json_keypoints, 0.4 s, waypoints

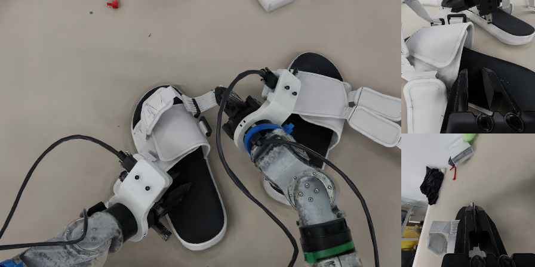R 444 -32 65, 86 36 -36, -5 -64 -77, 2. L 321 37 32, 58 -69 -43, -76 -65 0, 18. Camera 83 28 661, 45 -4 -89, -8 -100 0
{"right": {"points": [341.3, -75.8, 108.6, 445.0, -25.3, 73.7, 443.9, -39.3, 56.9]}, "left": {"points": [250.8, 120.2, 84.1, 306.0, 25.1, 32.5, 335.1, 49.6, 32.4]}}

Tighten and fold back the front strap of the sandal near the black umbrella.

{"right": {"points": [349.5, -96.0, 129.7, 460.1, -55.7, 104.4, 460.1, -69.6, 90.0]}, "left": {"points": [243.4, 128.3, 69.3, 296.0, 37.6, 7.7, 325.4, 63.2, 7.5]}}
